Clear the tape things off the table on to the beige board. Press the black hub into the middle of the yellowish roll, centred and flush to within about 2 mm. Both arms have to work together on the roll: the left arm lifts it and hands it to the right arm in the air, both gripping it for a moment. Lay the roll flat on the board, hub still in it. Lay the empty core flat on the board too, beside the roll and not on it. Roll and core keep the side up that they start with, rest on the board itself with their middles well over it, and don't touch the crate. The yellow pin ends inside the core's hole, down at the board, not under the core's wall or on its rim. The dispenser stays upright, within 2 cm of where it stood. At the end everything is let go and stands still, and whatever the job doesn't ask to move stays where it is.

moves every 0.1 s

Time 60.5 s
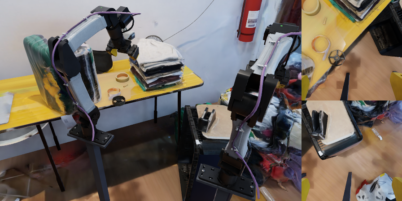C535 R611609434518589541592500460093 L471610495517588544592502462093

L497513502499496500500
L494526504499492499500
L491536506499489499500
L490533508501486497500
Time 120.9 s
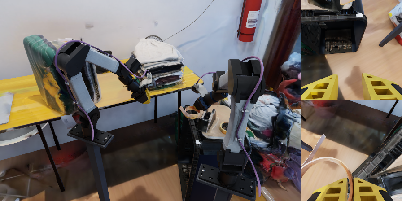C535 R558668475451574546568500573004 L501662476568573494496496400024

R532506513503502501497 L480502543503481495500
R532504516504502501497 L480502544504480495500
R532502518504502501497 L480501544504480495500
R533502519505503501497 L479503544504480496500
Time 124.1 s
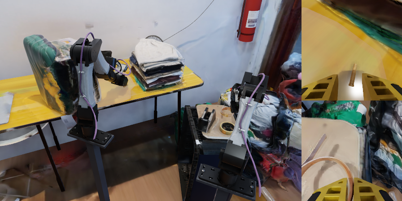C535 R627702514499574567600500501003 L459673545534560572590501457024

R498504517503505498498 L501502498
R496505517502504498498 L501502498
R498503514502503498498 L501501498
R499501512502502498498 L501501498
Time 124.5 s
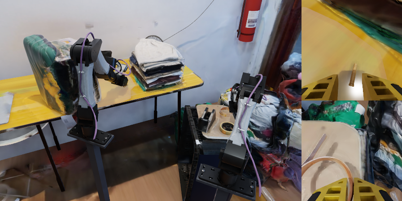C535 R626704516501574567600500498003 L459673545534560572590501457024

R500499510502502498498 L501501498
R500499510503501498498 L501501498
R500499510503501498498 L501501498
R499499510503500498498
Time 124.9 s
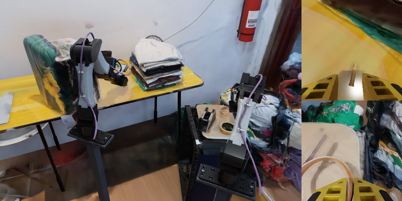C535 R627703517502573568600500497003 L459673545534560572590501457024

R499500508
R498500505
R499500503
hold
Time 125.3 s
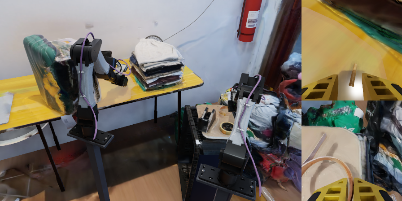C535 R626703519503572569600498497003 L459673545534560572590501457024

hold
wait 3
R500506499 L502507500498501500500
R500510500 L504512502497501500500
R500512500 L506516503496502500500
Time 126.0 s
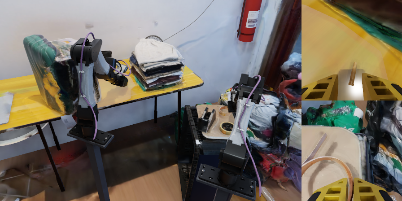C535 R626705519503572569600498497003 L459675545534562571590501457024

R500509500 L506512503497502500500
R500506500 L506507504498502500500
R501503502 L506505504
R501503502 L507507504498502500500
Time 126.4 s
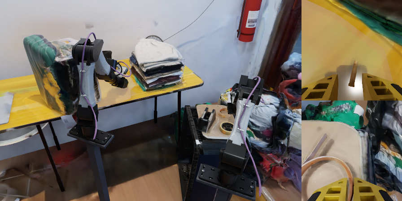C535 R626708519503572569600498497003 L459678545533564569590500457024

R501505501 L507510502497502500500
R500505500 L507509502
R500505500 L506508501
R501502501 L506506501
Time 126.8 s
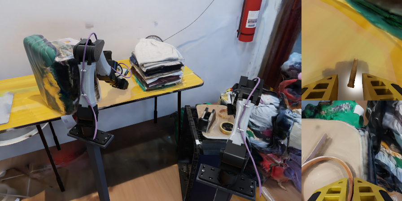C535 R626709519503572569600498497003 L459681545533565568590499457024

L506503502
L506501502
L506501502
L506501502
L506501502
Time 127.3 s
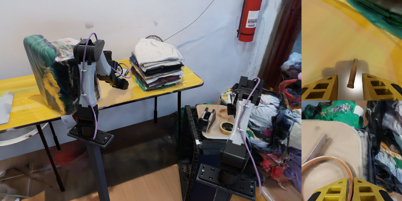C535 R626709519503572569600498497003 L460681545533565568590499456024

R500502499 L505501501
R500502499 L504501500
L502501500
L502501500
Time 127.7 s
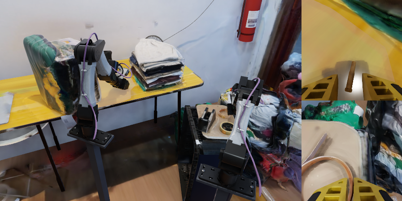C535 R626709519503572570600498497003 L461681546534565568590499456024

R499501499
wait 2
R499502499
hold
R500501499
R500501499
hold
R499501499499500501520 L500501499499500500476
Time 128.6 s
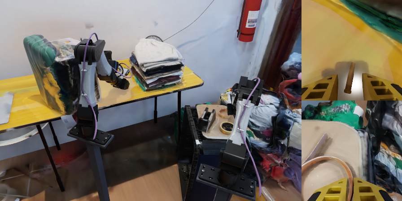C535 R626710519503572570600498497005 L461681546535565568589499455016

R499501499499500500520 L500501499499500500476
R499501499499500500514 L499501499499500501492
L499501498499500501495
R500498500 L499501499499500501495
R500498500 L499501499499500501495
R500498500 L499501499
R500498500 L499501498
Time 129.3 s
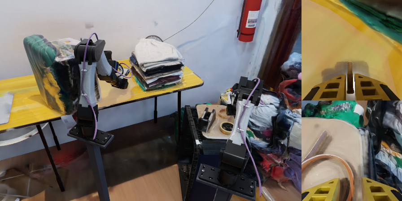C535 R626710519503572569600498497021 L461681546535565568589499455006

R500484502 L500488498
R500469504 L500475497
R497457504501499500500 L505470490500504500495
R495445504503498499500 L510465484502508499495
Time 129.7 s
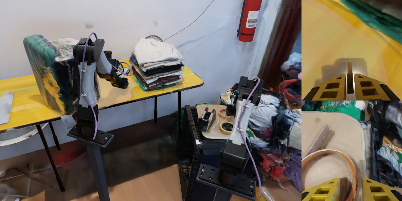C535 R625710517502575566600500497021 L462679544536568564589497454006

R487440499506495499500 L518467478505513498495
R478442491508492498500 L523475470506517498495
R469454483508489499500 L525485462505520498495
R465460483509486499500 L526489459504521499495
